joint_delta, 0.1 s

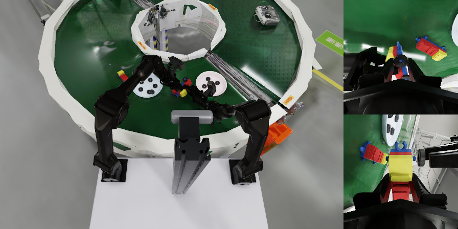R joints 24 113 -40 -22 -56 86, 404 -34 105, 72 66 -20, -2 32 95, 31. L joints -30 113 -98 -21 62 22, 382 10 137, 16 -43 -89, 69 69 -20, 27. Camera -191 30 936, 47 0 -88, 3 -100 1

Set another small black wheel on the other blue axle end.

R500500500500500500484 L500502506496492504489
